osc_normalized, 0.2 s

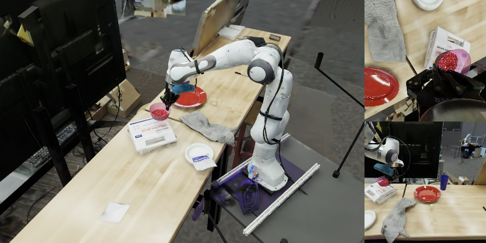R 509 248 157, 0 25 -97, 0 97 25, 4. Camera -609 1066 1231, 59 -49 -65, -64 -77 0

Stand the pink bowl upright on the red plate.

[0.080, -0.169, -0.016, 0.000, 0.000, 0.000, 1.00]
